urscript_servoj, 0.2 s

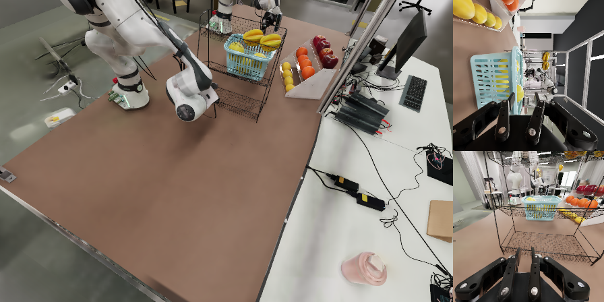R joints -59 22 47 -133 43 109 -142, 425 -410 164, -21 86 -46, 97 24 0, 27. L joints 59 20 -50 -149 -80 102 70, 401 318 221, 11 -99 0, 1 0 100, 52. Camera 862 -1146 877, -22 53 -82, 88 47 7
servoj([-1.0315, 0.3814, 0.8222, -2.3136, 0.7504, 1.9086, -2.4855]) # right
rq_move(177) # right
servoj([1.0299, 0.3480, -0.8655, -2.6018, -1.3876, 1.7866, 1.2238]) # left
rq_move(101) # left

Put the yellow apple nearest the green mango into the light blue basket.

servoj([1.0524, 0.2846, -0.8845, -2.5931, -1.3738, 1.7321, 1.1792]) # left
rq_move(103) # left
